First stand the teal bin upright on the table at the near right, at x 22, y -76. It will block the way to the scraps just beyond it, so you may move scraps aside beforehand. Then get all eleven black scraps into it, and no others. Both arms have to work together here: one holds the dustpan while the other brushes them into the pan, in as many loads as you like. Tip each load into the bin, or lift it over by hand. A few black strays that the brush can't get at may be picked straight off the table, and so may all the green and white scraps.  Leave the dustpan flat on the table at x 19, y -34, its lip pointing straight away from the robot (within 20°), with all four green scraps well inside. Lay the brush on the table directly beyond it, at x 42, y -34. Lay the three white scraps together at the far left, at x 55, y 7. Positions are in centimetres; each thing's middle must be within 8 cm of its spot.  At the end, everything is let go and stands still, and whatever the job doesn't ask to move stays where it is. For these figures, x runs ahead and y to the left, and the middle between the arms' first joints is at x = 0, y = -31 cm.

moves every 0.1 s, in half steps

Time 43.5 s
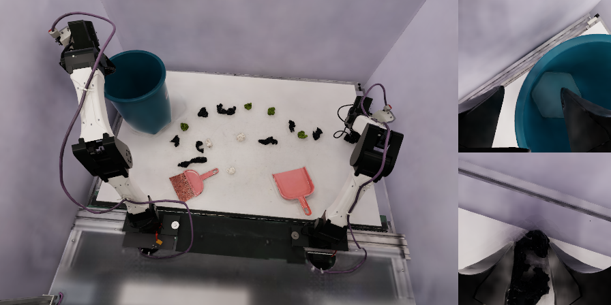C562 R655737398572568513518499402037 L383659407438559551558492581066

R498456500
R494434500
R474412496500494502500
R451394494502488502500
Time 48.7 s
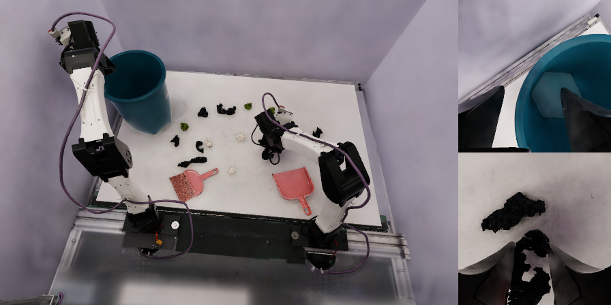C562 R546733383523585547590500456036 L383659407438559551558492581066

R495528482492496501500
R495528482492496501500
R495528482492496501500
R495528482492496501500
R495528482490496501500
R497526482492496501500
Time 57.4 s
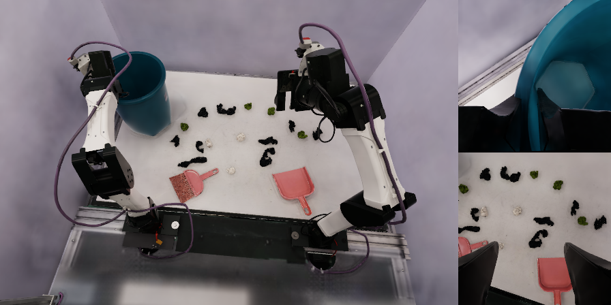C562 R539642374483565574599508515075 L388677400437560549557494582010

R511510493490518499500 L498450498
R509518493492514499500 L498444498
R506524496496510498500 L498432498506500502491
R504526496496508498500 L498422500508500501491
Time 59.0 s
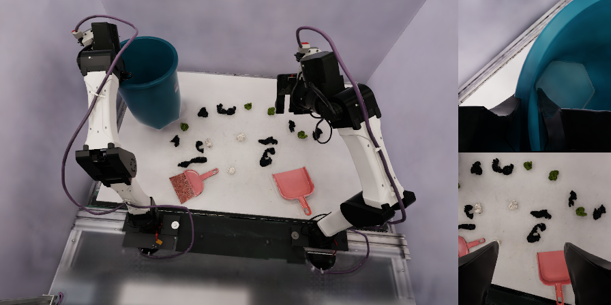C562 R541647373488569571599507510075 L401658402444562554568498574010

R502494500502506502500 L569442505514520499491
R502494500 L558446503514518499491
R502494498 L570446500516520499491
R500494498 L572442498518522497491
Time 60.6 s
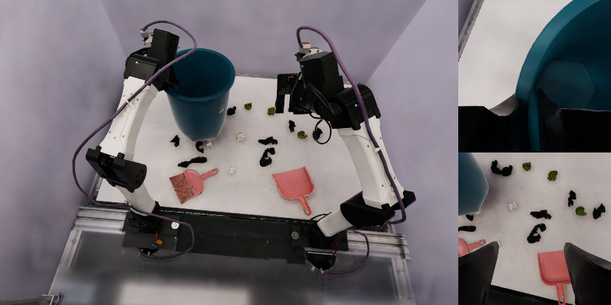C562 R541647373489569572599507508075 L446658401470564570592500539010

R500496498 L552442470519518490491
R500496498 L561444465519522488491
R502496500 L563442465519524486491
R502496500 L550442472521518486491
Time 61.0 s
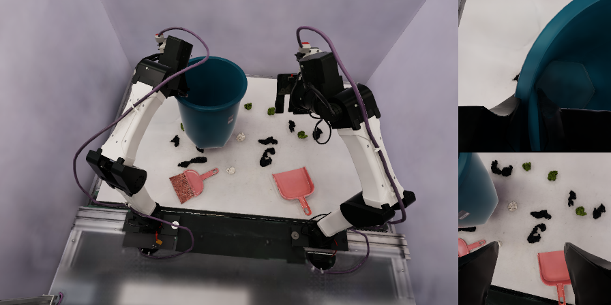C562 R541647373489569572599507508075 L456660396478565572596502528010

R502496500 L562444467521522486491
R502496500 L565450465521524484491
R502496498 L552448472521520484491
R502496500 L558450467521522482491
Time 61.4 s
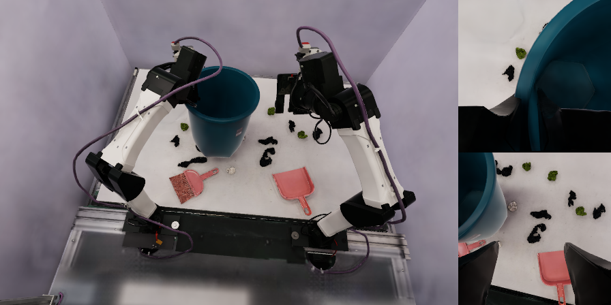C562 R541647373489569572599507508075 L466662391486566574599502517010

R500496500 L562452467521524482491
R500496498 L552452472521520482491
R500496498 L561454465520524480491
R500496498 L561454463520524480491
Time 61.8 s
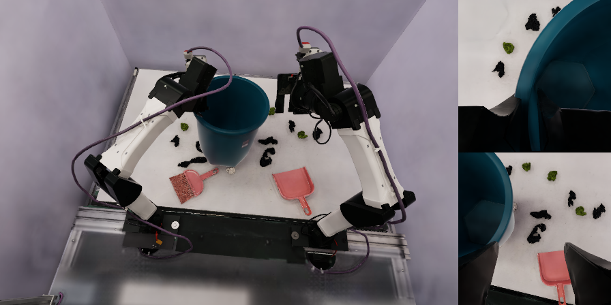C562 R541647373489569572599507507075 L474665386493566575600502507010

R500496498 L550450470520520480491
R500496498 L552448468518520478491
R500496498 L544446474518518478491
R500496498 L540448475518516478491
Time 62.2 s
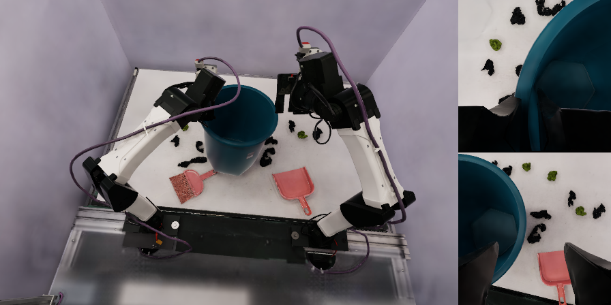C562 R541647373490569572599507507075 L482667379502566576600502496010

R502496500 L538446475516516479491
R502496500 L532444479516514479491
R502496500 L527442488516510479491
R502496500 L523442490516510479491
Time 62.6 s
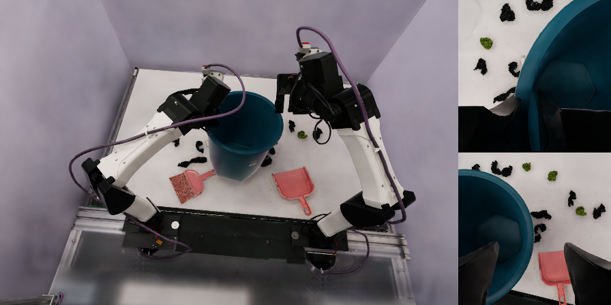C562 R541647373489568572599507507075 L486669376506565575600501490010

R502496500 L523442490514508479491
L521442490514508479491
L519442492514508479491
L517442493514506479491
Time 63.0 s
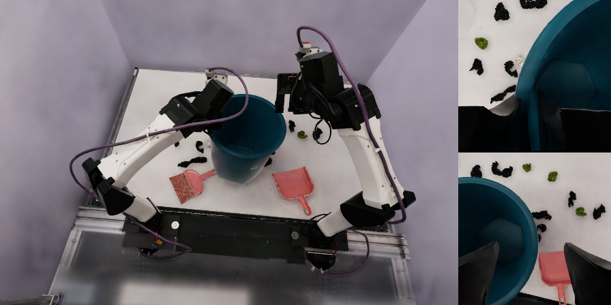C562 R541646373489568572599508507075 L489669374509565575599501487010

L515442493514506479491
L512440497514504479491
L510438499514504479491
L506436502514502479491
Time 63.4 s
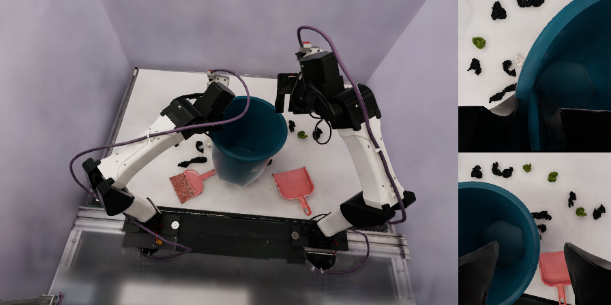C562 R541646373489568573599508507075 L490670373510565575599502486010

L506436504514502479491
L506436504514502479491
L506436504514502479491
L506436504514502479491
L506436502514502479491
L506440502512502479491
L506450504511502483491
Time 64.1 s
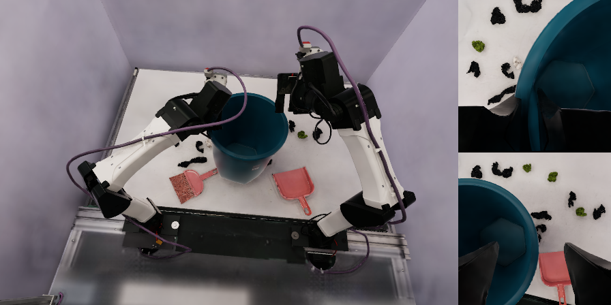C562 R541646373489568573599508507075 L490666373513562577599498485010

L508462505507502487491
L509470507505502490491
L509470507505502490491
L509470507505500490491
L509470507505500490491
L509470507505500490491
L507470507505500490491
L507470507505500490491
L507470507505500490491
L509470507505500490491
L509470507505500490491
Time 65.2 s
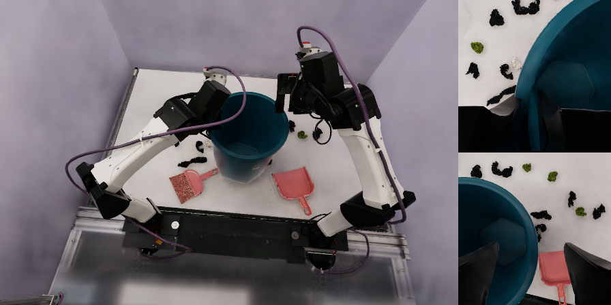C562 R541646373489568572599508507075 L490665372514562578599497485010

L508474505505500490491
L506480506503500492491
L506482506503500492491
L504482506503500492491
L506482504503500492491
L506482504503500492491
L506482504504500494491
L504482506504500494491
L504482506503500492491
L504482506503500492491
L504482504504500494491
L506482504504500494491
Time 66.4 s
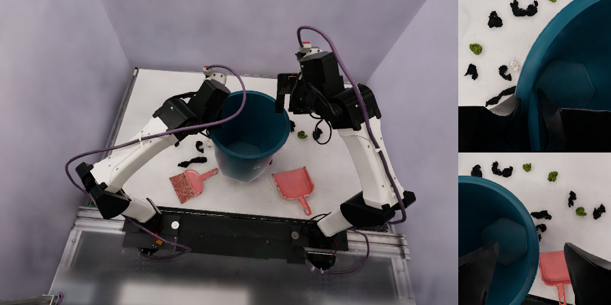C562 R541646373489568572599508508075 L490664372515561578599496484010

L506482504504500494491
R498506498 L504482506504500494491
R498512496498500500500 L502482506504500494491
R496530494496500500500 L502482506504500494491
R493548491492500499500 L504482506504500494491
R487570493490500499500 L504482504504500494491
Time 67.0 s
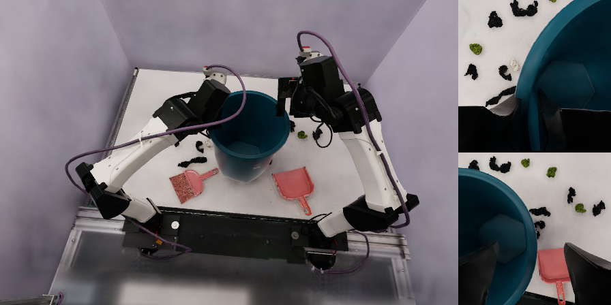C562 R542649371490570571599507508075 L490664372515561578599496484010

R482578497492500501500 L504482504504500494491
R482578503 L504482504504500494491
R485566507 L504482506504500494491
R485550511502502506500 L504482506504500494491
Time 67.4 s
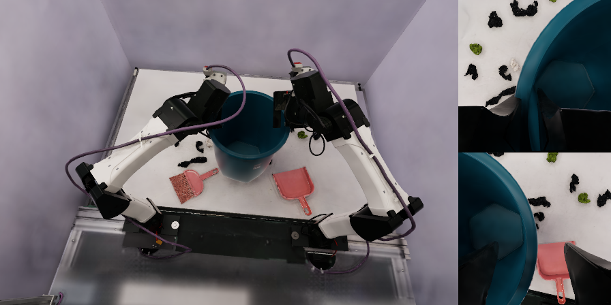C562 R542661369491574567600505508075 L490664372515561578599496484010

R483530513505502508500 L504482504504500494491
R485526511504500506500 L504482504504500494491
R487528509502500506500 L504484504504500494491
R489532507 L504484504504500494491
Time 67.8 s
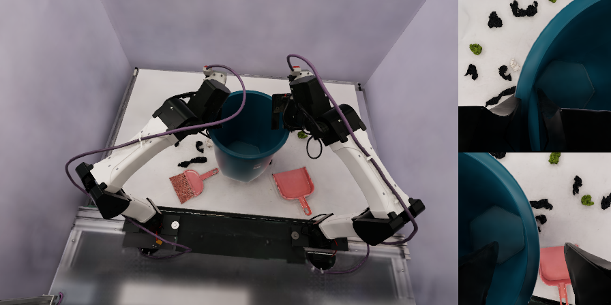C562 R541664370490572568599506508075 L490664373515561578599496484010

R490532505 L504484504504500494491
R491532507 L504484504504500494491
R492528505 L504484504504500494491
R492526505 L504484504504500494491
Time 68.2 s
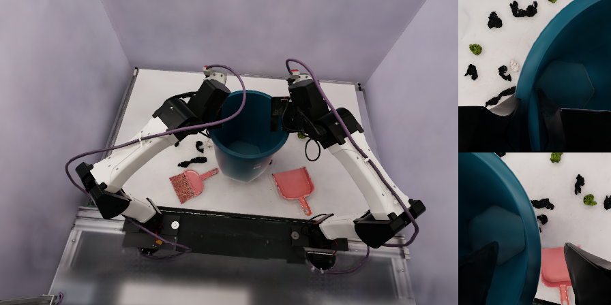C562 R540667370489572569599507508075 L491664373515561578599495484010

R492528505 L504484504504500494491
R494526504 L504486502
R494522504 L502490502
R494516504 L500494500
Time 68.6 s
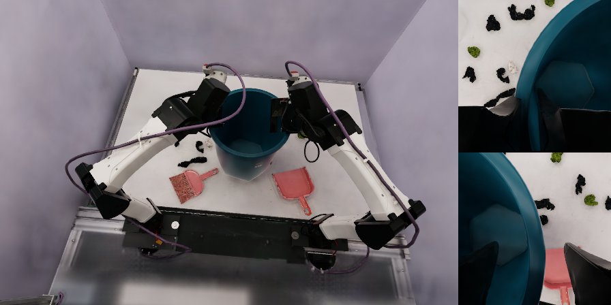C562 R540668370489572569599507508075 L491662373517560579599494484010

R494514504500502502460 L500496500
R494516502498502502460 L500496500
R494516502498502500460 L498496500
R496516502498502500463 L498496500
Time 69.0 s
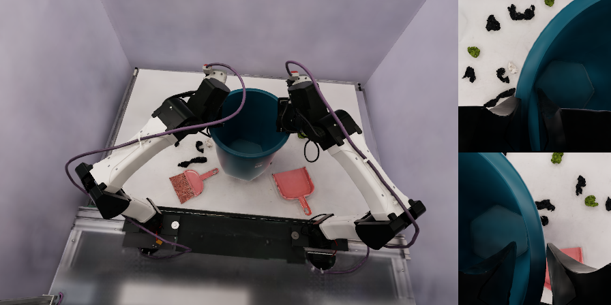C562 R540668370488571569599508509025 L492662373517560579598493484010

R496516502498502500467 L500496500
R500518502498502498484 L496496498
R496522496496494498488 L490502497
R494522494496492496489 L490504495498502506490
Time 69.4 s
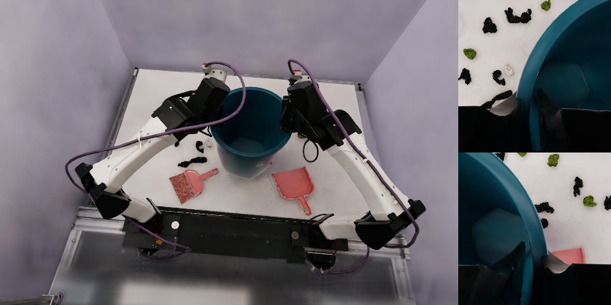C562 R541667372492570571600509503012 L492661374518558579598491485010

R492522495496492496489 L490504495498502506490
R491520493496490496490 L492504495496502506490
R493520493496490496490 L492504495496502506490
R493520493496490496490 L492504495496502506490
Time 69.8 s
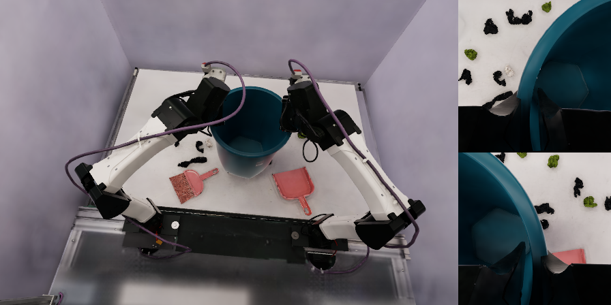C562 R541667372492570571600509503012 L492661374517558580598491485010

R493522493494490494490 L490508495496502506490
R493524491494490494490 L492510495496502506490
R493524491494490494490 L492510495496502506490
R493524491494490494490 L492510495496502506490
R493524491494490494490 L492510495496502506490
R493524491494490494490 L492510495496502506490
R495522490494490494490 L492510495496502506490
R497520490494490494490 L494508494496504506490
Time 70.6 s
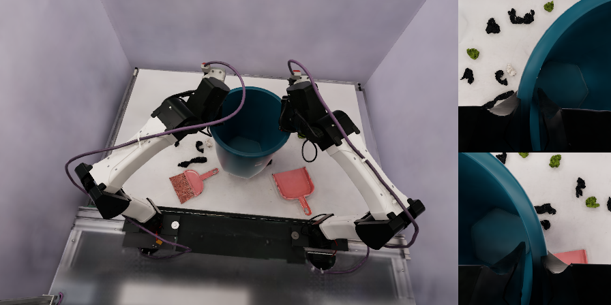C562 R540668372491570571599510503011 L491661374516558580599492486011

R499516490494490494490 L496506494496504504490
R501514490495492492490 L498506496
R501512490495492492490 L498504496
R501512490495492492490 L500504496
R501512490495492492490 L500504496
R501512490495492492490 L500504496
R501512490495492492490 L500504496
R501512490495492492490 L498504496
R501512490495492492490 L500504496
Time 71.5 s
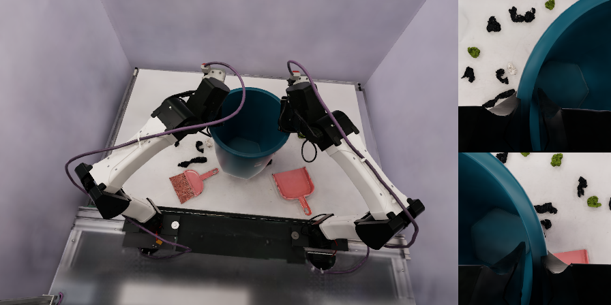C562 R539669372490570571599511504011 L491661373516559579599492486011

R503510492495492492490
R503508492497494492490
R503508492497494492490
R503508492498494494490
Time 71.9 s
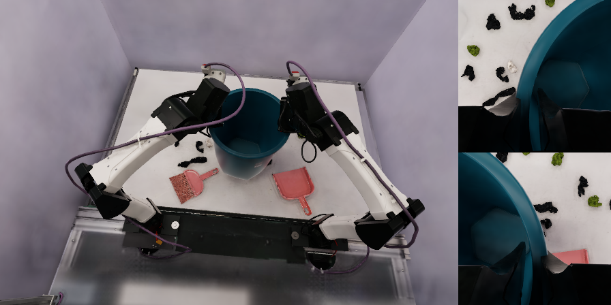C562 R539669372490570570599510504011 L491662373516560579599493486011

R506506494498494494490
R506506494498494494490 L500496504
R506506494498494494490 L500496504
R506506494498494494490 L500496504
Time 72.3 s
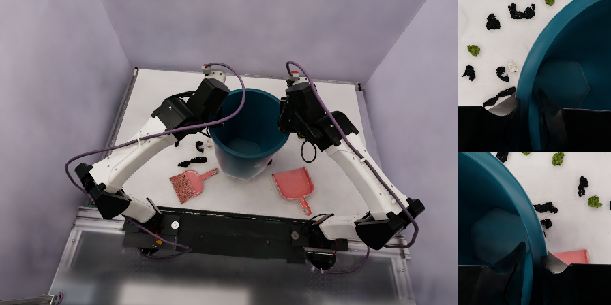C562 R539669372490570570599510504011 L491662373516560578599493485011

R506506494498496494490 L500496504
R505506492496496494490 L500496504
R506506494496496494490 L500496504
R505506492496496494490 L500496504502500498540
R505504492498496494490 L500496504502500498540
R504504494498496496490 L498496504502496500540
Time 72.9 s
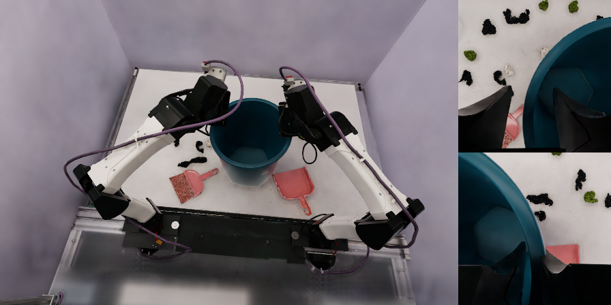C562 R540674368490575565599502513011 L492658373521557579598490481049

R497482512507510509490 L494516498498494504513
R492464527514518519490 L492534497493492509509
R494464529516520519490 L492542497491492511500
R494462529516522519490 L490546495489492513500
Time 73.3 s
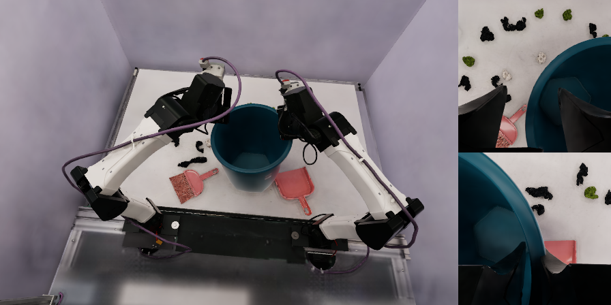C562 R540675366490577563599500516010 L493656374523554581597488480059

R494464529516522519490 L490546495489492513500
R494464529514522519490 L490546495489492513500
R494464529514522519490 L490546495489492513500
R494464529516522519490 L490546495489492513500
R494464529516522519490 L490546495489490513500
R494464529514522519490 L490546495489490513500
R494464529514522519490 L490544495489490513500
R494464529516522519490 L490542495489490513500
R494464529516522519490 L487532493489490513500
R496464528514522519490 L487520491489490513500
R496464528514522519490 L485504487489490513500
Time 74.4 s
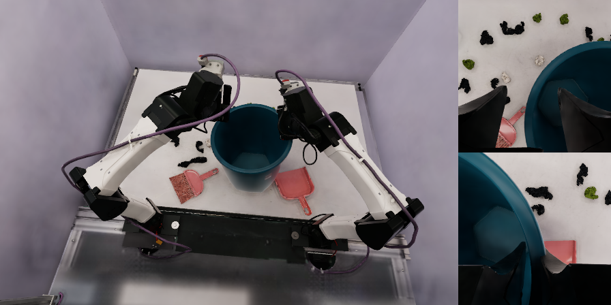C562 R540675366490577563599500516010 L493651374525552582597486479059

R494464529514522519490 L485500483485490515500
R494464529516522519490 L484502481482490520500
R494464529514522519490 L484508481478490524500
R496464528514522519490 L482514479476490526500
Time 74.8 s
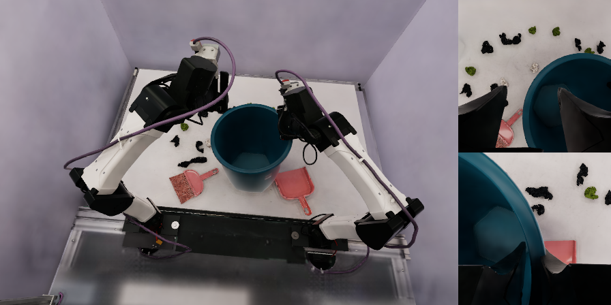C562 R540675366490577563599500516010 L492637373527548584596483479059

R496464528516522519490 L482518479474490528500
R494464529516522519490 L482530479474490528500
R494464531516522519490 L484542479474490528500
R496464528514522519490 L486568481474490528500
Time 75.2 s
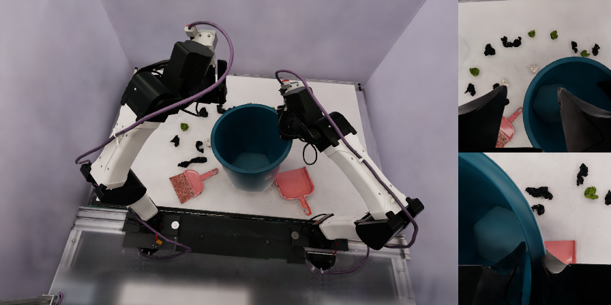C562 R540675366490577563599500516010 L491629371527548584596483479059

R496464528514522519490 L491580485474488528500
R496464528514522519490 L493588491476488526500
R494464529516522519490 L496588494478488524500
R494464529516522519490 L496584496480488522500
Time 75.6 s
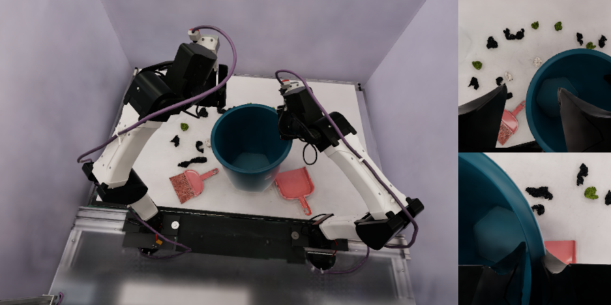C562 R540675366490577563599500516010 L491633370525553581597487479059

R494464529514522519490 L496570496483488517500
R494464529514522521490 L494554494489488513500
R494464529514522521490 L494546494491488511500
R494464529514522521490 L496544496491488511500
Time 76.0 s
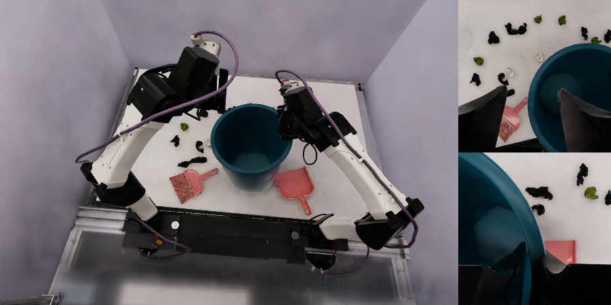C562 R540675366490577563599500516010 L490636370524555580597488479059

R494464529514522521490 L498544498491488513500
R494464529514522521490 L500546500489488513500
R492464527514520519490 L498548500489488513500
R490466525514518519490 L498548500489488513500
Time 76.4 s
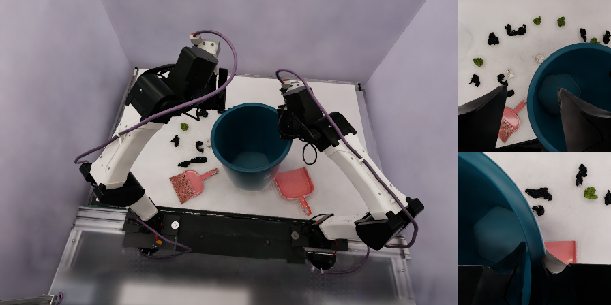C562 R540675367490577564599500515010 L490635370524554580597488479059

R490466523512516519490 L498548500489488513500
R489470519512514519490 L498548500489488513500
R487472517509514517490 L498550498489488515500
R487472517509512517490 L498544498489490513500
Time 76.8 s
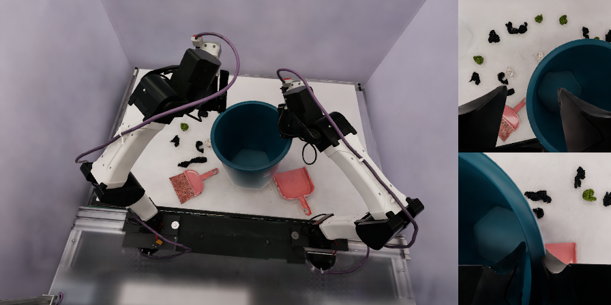C562 R541674368491575565599500513010 L491637370522556580597489481059

R489472517509512517490 L496534498491492511500
R489472517509512517490 L494528500493492511500
R487472515509512517490 L494528500493492511500
R487472515507512517490 L494528500493494511500
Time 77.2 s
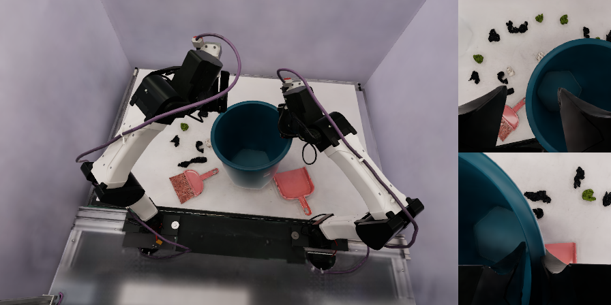C562 R541674368491575565599500513010 L491638370521556580598488482059

R489472515509512517490 L494528500493494511500
R489472515507512517490 L494530500493494511500
R487474515507512517490 L494528500493494511500
R487474515507512517490 L496530500493494511500
R487474515507512517490 L496528498493494511500
R487474515507512517490 L494528500493494511500
R487474515507512517490 L496528500493496511500
R489476515507510515490 L496528500493496511500
